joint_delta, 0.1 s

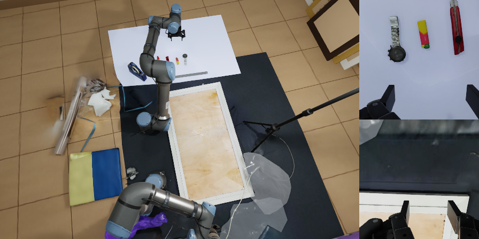R joints -123 -87 -112 -75 94 53, 299 -568 199, -1 9 -100, -100 -5 1, 50. L joints -21 -130 -51 -89 90 168, 393 908 214, 0 -1 -100, -99 17 0, 88. Camera 197 -177 1435, 6 28 -96, 98 -20 0

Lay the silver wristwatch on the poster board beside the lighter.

R500500500500500500499 L512492537470501512499
